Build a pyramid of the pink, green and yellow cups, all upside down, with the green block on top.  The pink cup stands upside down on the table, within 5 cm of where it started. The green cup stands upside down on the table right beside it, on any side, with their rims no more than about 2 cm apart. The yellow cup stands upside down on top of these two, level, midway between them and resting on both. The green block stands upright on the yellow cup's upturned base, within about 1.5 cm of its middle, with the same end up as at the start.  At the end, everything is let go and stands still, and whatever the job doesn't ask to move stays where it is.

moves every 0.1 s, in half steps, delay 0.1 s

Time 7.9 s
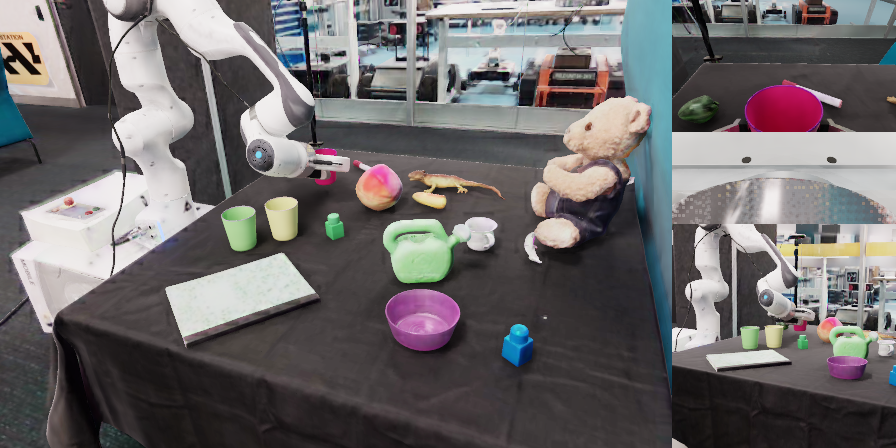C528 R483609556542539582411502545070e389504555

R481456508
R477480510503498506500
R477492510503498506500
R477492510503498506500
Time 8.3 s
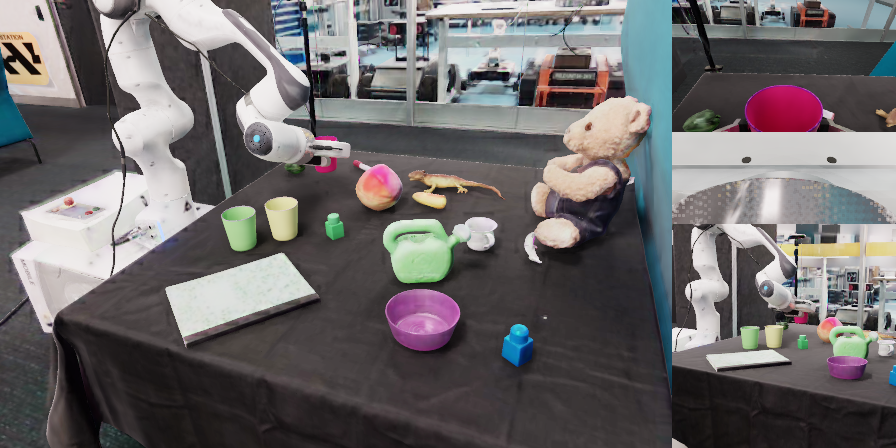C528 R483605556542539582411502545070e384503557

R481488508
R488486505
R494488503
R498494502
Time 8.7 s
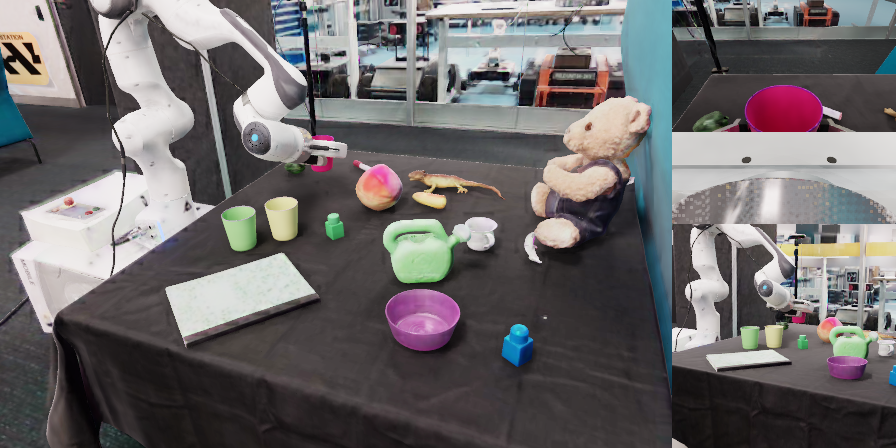C528 R481603557541539582410500544070e382503558

hold
hold
R502504498
R502504498
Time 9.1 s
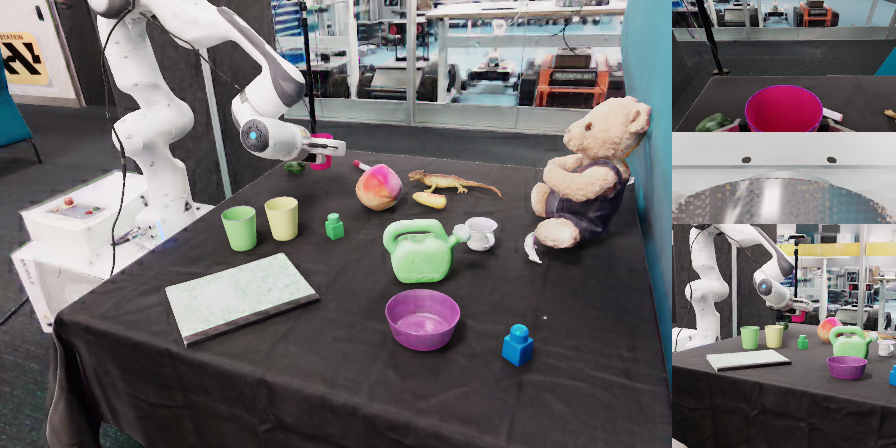C528 R480603557541539582410499544070e381502558

R502504498
R502504498
R502504498
R502504498
R502504498
R502502498
R502502498481482462500
R502502498462464424500
R504502498449450395500
R504502498442444383500
R504500500441440376500
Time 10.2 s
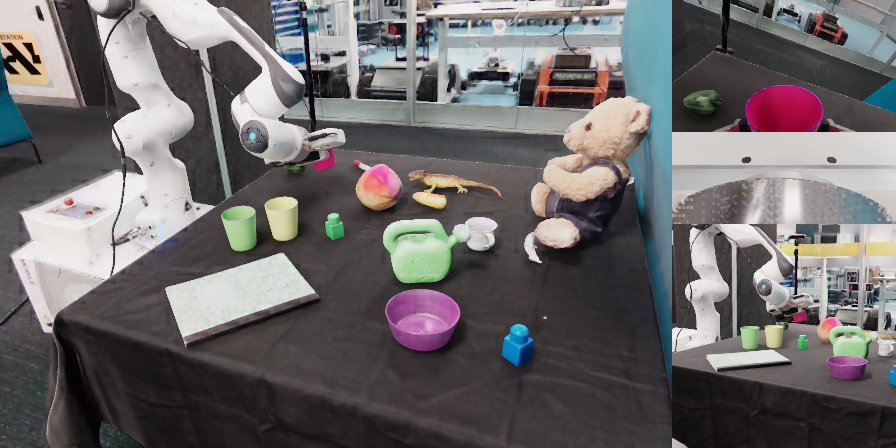C528 R480603557541540582413544522070e381503558

R506500503439438372500
R506498503439438370500
R508498503437438370500
R508498503437438370500
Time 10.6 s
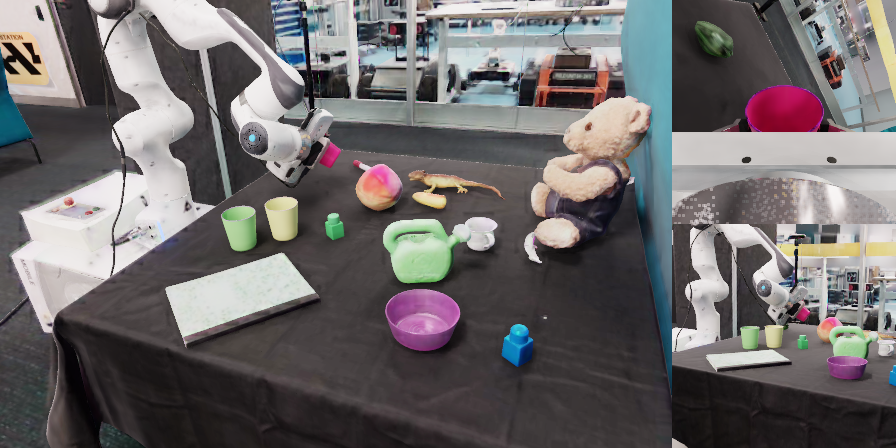C528 R479603557541540582457588479070e381503558

R510498503437438368500
R510498503437436368500
R510498501437436368500
R510498501437436368500
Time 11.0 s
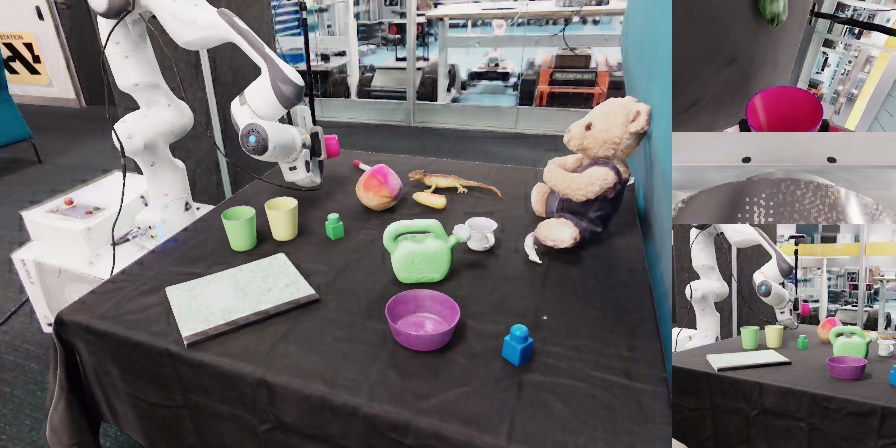C528 R479603557541539582526582448070e382503558

R510500499435436368500
R510504501451462393500
R512510501469488417500
R515522507484508434500
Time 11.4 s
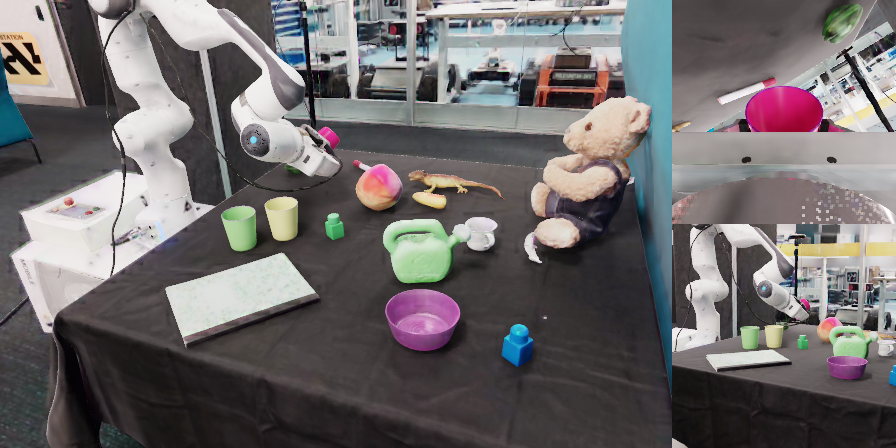C528 R480604557544537582573539444070e382503557

R515538511489518441500
R517552516489522447500
R517562518486526451500
R519570518484524456500
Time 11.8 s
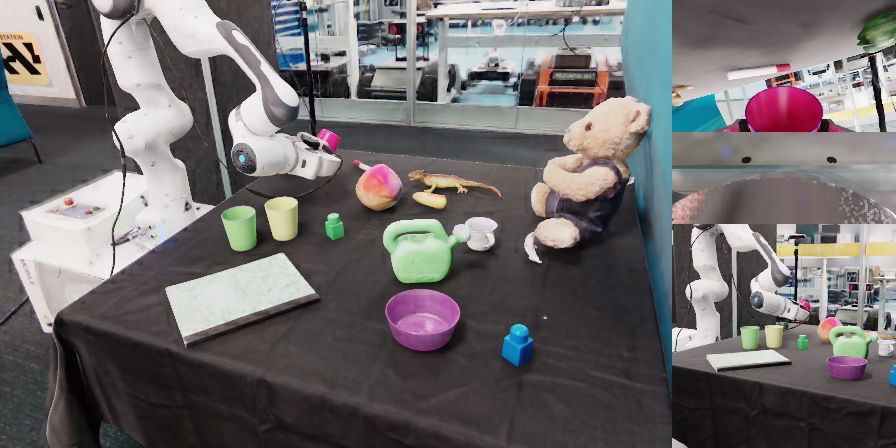C528 R482609559560524576575517436070e386504556

R517576516483522462500
R513564511486516475500
R509550509491508483500
R508538505493504489500
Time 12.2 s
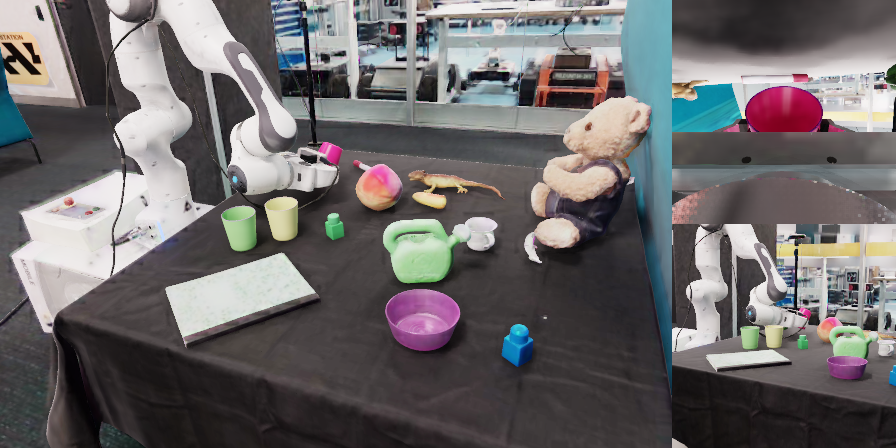C528 R483618560569519570570504429070e394505554

R510528505495502492500
R510524503495502494500
R512522501495502494500
R510522497497502494500
